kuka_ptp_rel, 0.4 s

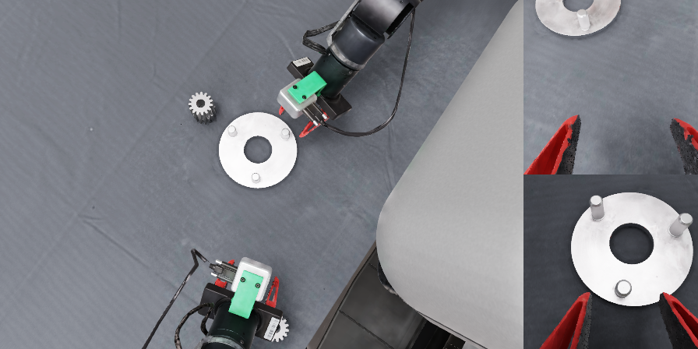R joints 7 126 -44 -45 -47 14, 303 -123 66, 18 61 -77, 96 -29 0, 44. L joints 0 118 -31 53 47 -15, 226 131 89, 15 -65 -75, -98 -21 -1, 63. Camera 221 111 784, 11 -17 -98, -84 -54 0

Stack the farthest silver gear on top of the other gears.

R: GRIP(44.0)
L: PTP_REL {A1 13.49, A2 -12.89, A3 2.34, A4 9.89, A5 -9.90, A6 5.02}
L: GRIP(63.0)
